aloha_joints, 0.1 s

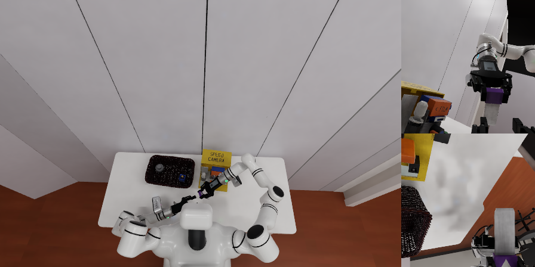R joints 52 93 63 53 118 -89 -83, 255 -11 223, -40 74 -54, -91 -33 24, 30. L joints -18 -105 7 -35 -43 -92 -203, 226 24 181, 36 -91 19, -91 -29 30, 41. Camera -96 -8 1435, 52 1 -85, 4 -100 1
[-0.323, -1.838, 0.121, -0.609, -0.748, -1.608, -3.536, 0.67, 0.907, 1.624, 1.094, 0.932, 2.055, -1.548, -1.447, 0.48]

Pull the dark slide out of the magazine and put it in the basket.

[-0.323, -1.839, 0.121, -0.609, -0.748, -1.608, -3.537, 0.65, 0.905, 1.643, 1.099, 0.882, 2.085, -1.577, -1.430, 0.00]
